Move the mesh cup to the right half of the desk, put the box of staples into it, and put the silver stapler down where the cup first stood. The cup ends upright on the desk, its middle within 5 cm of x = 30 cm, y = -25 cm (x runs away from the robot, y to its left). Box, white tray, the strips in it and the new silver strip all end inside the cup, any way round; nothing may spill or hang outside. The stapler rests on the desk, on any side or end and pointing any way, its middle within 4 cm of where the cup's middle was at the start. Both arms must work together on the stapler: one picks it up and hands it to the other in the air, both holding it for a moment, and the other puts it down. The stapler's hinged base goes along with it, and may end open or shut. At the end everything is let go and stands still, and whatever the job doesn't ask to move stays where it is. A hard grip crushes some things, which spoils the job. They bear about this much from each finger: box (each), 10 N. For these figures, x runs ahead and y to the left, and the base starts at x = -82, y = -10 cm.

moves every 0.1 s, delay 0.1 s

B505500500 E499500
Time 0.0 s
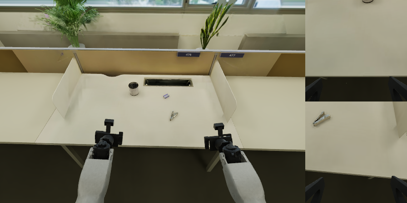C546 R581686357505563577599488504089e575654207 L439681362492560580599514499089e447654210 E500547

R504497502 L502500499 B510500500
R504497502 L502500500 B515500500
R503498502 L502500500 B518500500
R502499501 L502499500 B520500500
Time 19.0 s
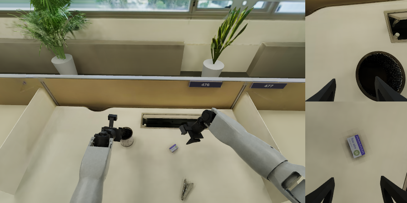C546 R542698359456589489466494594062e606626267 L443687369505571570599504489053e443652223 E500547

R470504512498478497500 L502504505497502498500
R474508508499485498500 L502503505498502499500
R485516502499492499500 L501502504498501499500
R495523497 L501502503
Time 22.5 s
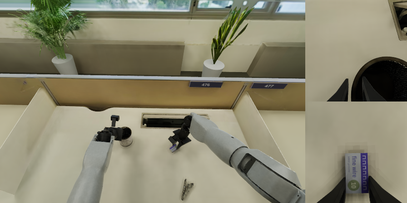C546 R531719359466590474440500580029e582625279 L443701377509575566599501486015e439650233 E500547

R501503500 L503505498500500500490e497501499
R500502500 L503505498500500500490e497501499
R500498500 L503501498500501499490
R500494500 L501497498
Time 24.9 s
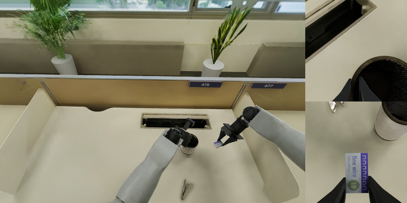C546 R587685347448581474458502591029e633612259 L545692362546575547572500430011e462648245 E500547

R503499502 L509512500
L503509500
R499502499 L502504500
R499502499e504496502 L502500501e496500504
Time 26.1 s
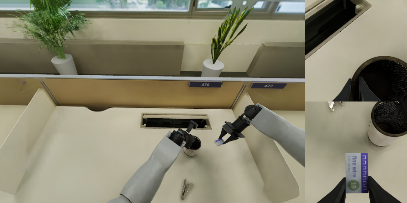C546 R588684349448582475458501591029e634610259 L549697362548575546570500429011e463647246 E500547

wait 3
L501504499
L501507499
L500511499
L501514498
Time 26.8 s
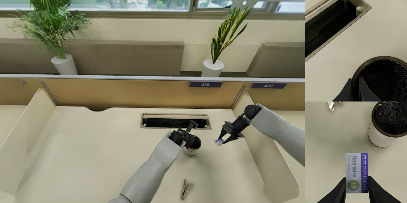C546 R588684349448582475458501591029e634610259 L549697363548574547570500429011e463647246 E500547

L501512498
Re504495502 L501509498
Re504495502 L501506498
R503499502 L501504498
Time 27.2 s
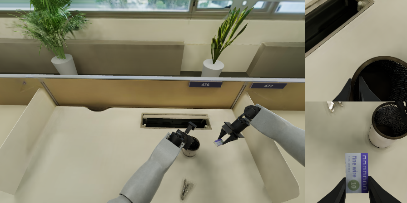C546 R587684348448581475458501591029e635609260 L548700363547574547571500429011e463647247 E500547

R501499502 L501500497499500501538e495501502
R499503498 L500496497499500501538
R499504497 L498486496500501500530
R500503498 L493478497500500500510
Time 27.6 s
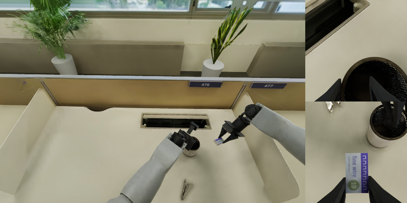C546 R588683349447581476458500591029e635608260 L550698361548574547570499429042e462647247 E500547

R499501500501499499500 L484474493500501498526
R498500501 L479474489500503496525
R488498503505495494500e504494504 L463481483500506491514
R480497504509492489500e503493505 L449486481501508487500
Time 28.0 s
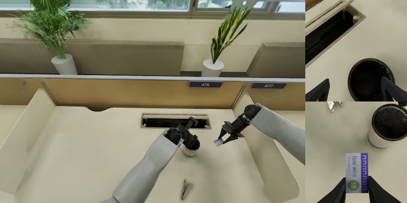C546 R587684349450583476457500590029e636608260 L546684359555570546567497426071e454648245 E500547

R466490507514486484500 L434491478502510484500e426500474
R457487510518483481500 L426493474502511483500e423495471
R448486510519480480500 L424490471503513480500e425491469
R443488509519480480500 L420487469503515478500e429488467
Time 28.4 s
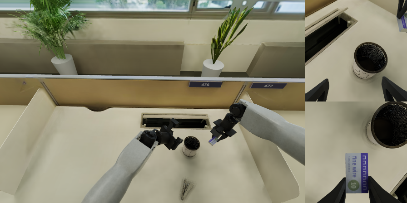C546 R578681351478597487440497580029e636605263 L527678353573555540555485418072e432647237 E500547

R446491508518482481500 L415487468503515477500e435485468
R451492507516483483500 L414489468503515478500e443484471
R464501506511488488500 L418491469503514479500e454485476
R476509504507492492500 L426497473502511482500
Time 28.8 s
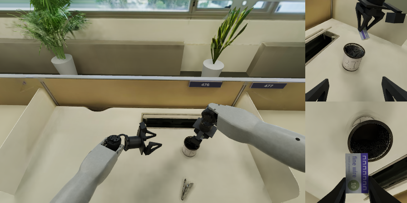C546 R559679354506599509421499561029e629606270 L499668342594525523529476407072e412642228 E500547

R488516502504496496500 L441497478501510485500
R497519501 L453496479501509486500
R501517500 L467498486501506491500
R500511500 L478501493500503495500
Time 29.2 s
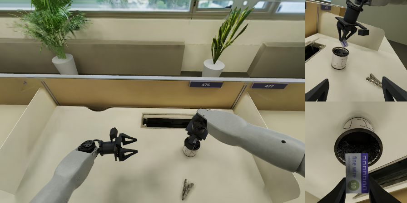C546 R555683355511598514418501557029e625608273 L476664333599502510510475404072e402638224 E500547

R498508497 L491504495
R498505498 L497503498
R498505498 L498503499
R498504498 L499503499
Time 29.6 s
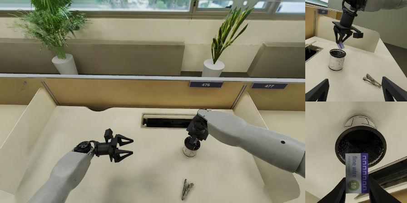C546 R556684355511598514418501557029e625608272 L473664332600499507507475403072e402638224 E500547

R498504498 L499502499
R498504498 L499502499
R498504499 L500502499
R498503499
R498502500
hold
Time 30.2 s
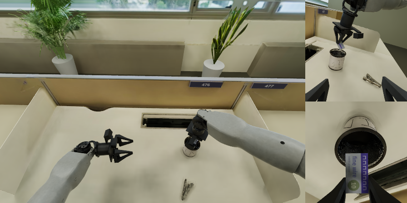C546 R555685355511598514418501557029e624608272 L473664332600499508507475404072e402638224 E500547

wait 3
L500502500
R500504501
R500506502499501501500
R499514503
R498521503
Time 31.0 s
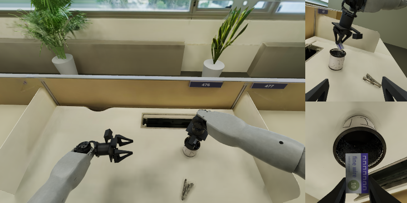C546 R555686356511598514419500558029e623609272 L473664332600499508507475404072e402638224 E500547

R497525500
R497528497
R497529495
R498529495
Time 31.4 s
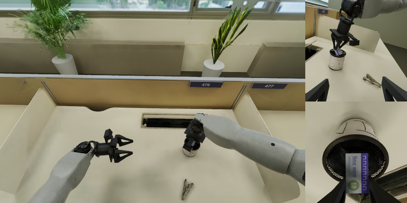C546 R555695357510598514419500558029e620612272 L473664332600499508507475404072e402638224 E500547

R498524496
R498519498
R499512499
R499508499
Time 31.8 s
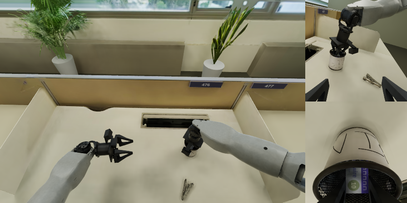C546 R554704356510599514419500559029e617615272 L473664332600499508507475404072e402638224 E500547

R500504500
R500503500
R500498499499500500506
R500494499499500500506
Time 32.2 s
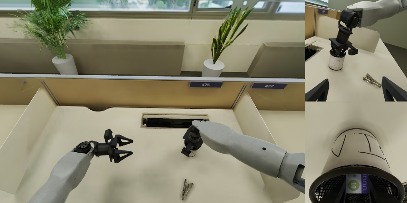C546 R554705356510599514419500559030e617615272 L473664332600499508507475404072e402638224 E500547

R500483500
R501473501
R500469495500499500530
R502467492501499500530
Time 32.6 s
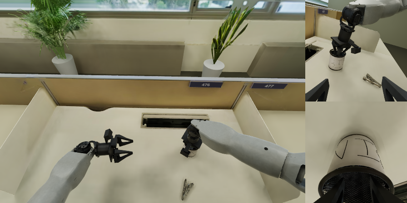C546 R552700353510599512418501557041e619614271 L473664332600499508507475404072e402638224 E500547

R497478474499499501517
R492490459497498502500
R487500446495497502500
R486510435494497502500
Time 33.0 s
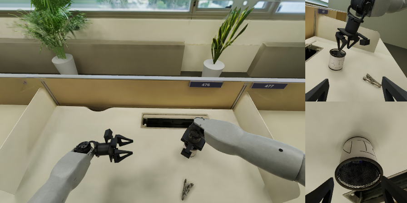C546 R548689344507599512417499556064e625612268 L473664332600499508507475404072e402638224 E500547

R485513431494496502500e513514471
R485511432494496503500e511514471
R485512433494497503500
R486510438495497502500
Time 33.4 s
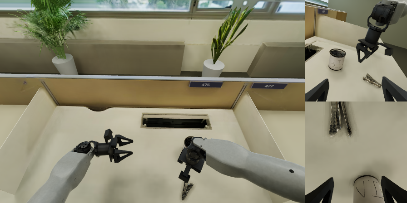C546 R540693317502600504414500551064e629616259 L473664332600499508507475404072e402638224 E500547

R490513451496497501500
R492516461497498501500
R497521477
R499524488
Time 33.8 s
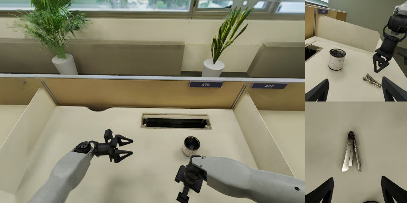C546 R536698299500600500413500548064e630619252 L473664332600499508507475404072e402638224 E500547

R500523496
R501522499
R499514500
R499510499
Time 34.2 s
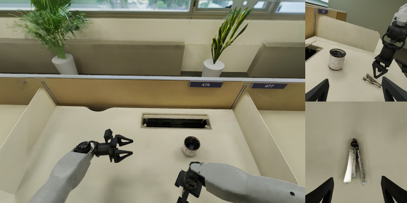C546 R536706298500600500413500549064e629621250 L473664332600499508507475404072e402638224 E500547

R500505499
R500503499
R500502499
hold
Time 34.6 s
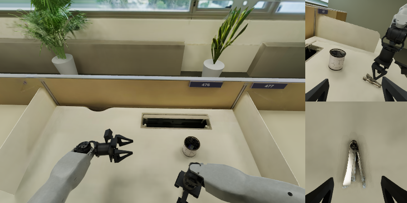C546 R536707298500600500413501549064e629622250 L473664332600499508507475404072e402638224 E500547

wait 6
R500504499
R501507499
R502515497499499500500
R502521496
R502523497
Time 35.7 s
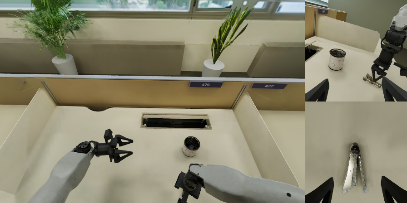C546 R537711297500600499412500548064e628622250 L473664332600499508507475404072e402638224 E500547

R501522497
R499520499
R499518500
R499513500500500500460
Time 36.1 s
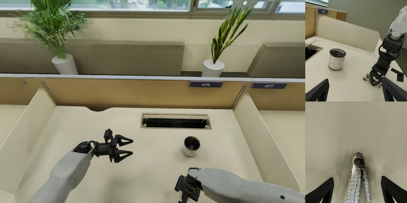C546 R537719296500600499412501548064e626624249 L473664332600499508507475404072e402638224 E500547

R499509500500500500460
R497505501501500501460
R497505501501500502468
R497505501501500502468
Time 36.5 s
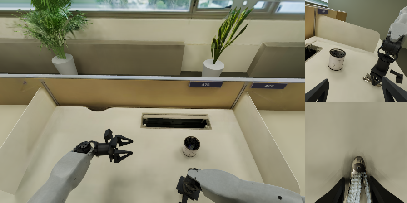C546 R538721296502600498412502548033e625625249 L473664332600499508507475404072e402638224 E500547

R497505501501500502468
R497501501
R497497501
R495487503499501503490
R494478505498502505490
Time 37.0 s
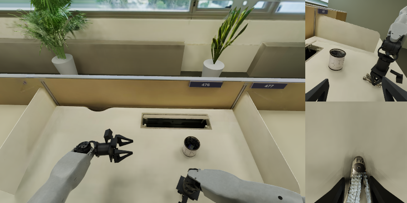C546 R537720296500600498412501548033e626625249 L473664332600499508507475404072e402638224 E500547

R490470512493506510490
R490466520489509514490
R486466528486512518490
R482467531483513522490
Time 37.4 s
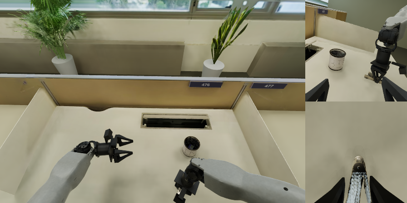C546 R530708298482597485418493556033e627623250 L473664332600499508507475404072e402638224 E500547

R479469531482514524490
R479470530482514523490
R474470527482514524490
R472469526481514524490
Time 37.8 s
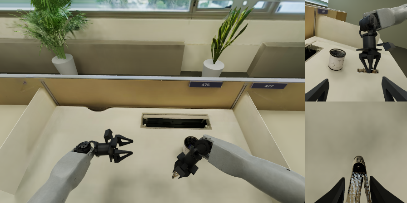C546 R523694312446578469436485575033e625624252 L473664332600499508507475404072e402638224 E500547

R473471524480513524490
R474472525480513524490e472520500
R474471525481513525490e469522498 L500502500500500497500
R472471524481513525490 L500501501500499495500
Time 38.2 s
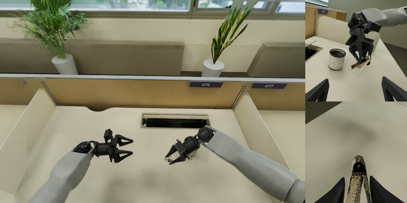C546 R513679324417544466458489590033e616629254 L472664332600499507507475404072e402638224 E500547

R472472521480513525490 L502501502500498493500
R472472519480513525490 L507501501501497491500
R473473512480513525490 L513501501500498492500
R474473508480513525490 L516502501499499494500
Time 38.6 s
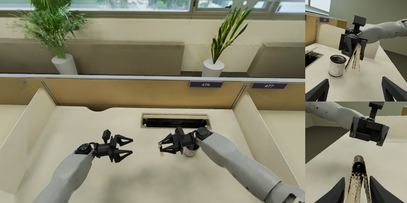C546 R503666333402502479479504598033e604637251 L473663332599490510507475404072e405640224 E500547

R478478501482511522490 L516500501500500497500
R480482497484510519490 L516499501
R486488496489507513490 L512499502
R491492497493504509490 L508499502
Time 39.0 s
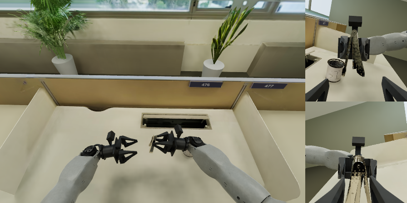C546 R495657335404471498491523597033e595643244 L478664332598486510506473404072e409642223 E500547

R496496499497501504490 L504500502
R500495503 L502501501
R501496503 L502502501
R501497503 L502502501
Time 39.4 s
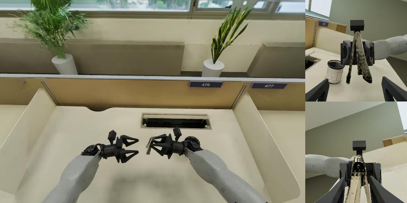C546 R493656334406466502492527596033e593645240 L479663333598485510506474404072e409642224 E500547

R501498503 L502501501
R501498502
R501499502
hold
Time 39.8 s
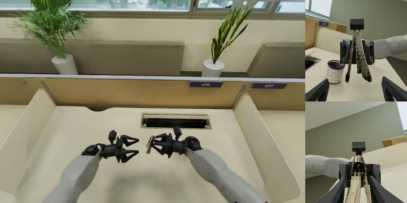C546 R493656334406465502492527596033e593645240 L480663333598485511507474404072e410642224 E500547

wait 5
L503502500
L505502500
L513501499
L518501499500499500500
